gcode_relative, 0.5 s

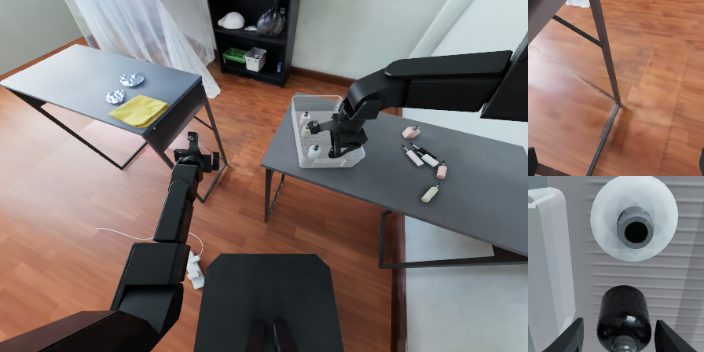R 546 -198 38, -3 -1 -100, 100 2 -3, 42. L 610 259 -72, 85 7 -52, 1 -99 -13, 99. Base. Camera 218 25 439, 50 0 -87, 0 -100 1

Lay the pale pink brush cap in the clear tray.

T1 G91 G1 X14.5 Y-53.0 Z46.8 A0.1 B-1.1 C-13.9 S43.2
M100 (base) 0.0 0.0 0.1
